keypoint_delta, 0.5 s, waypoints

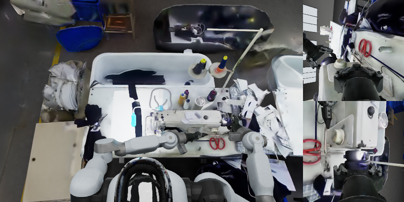R 458 1269 412, -10 75 66, 0 -66 75, 76. L 332 1324 327, 86 47 22, -43 88 -21, 0. Camera 1416, -1 92 39, 100 1 0

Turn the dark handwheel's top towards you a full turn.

R500532475499455578499422524 L500500500500500500500500500
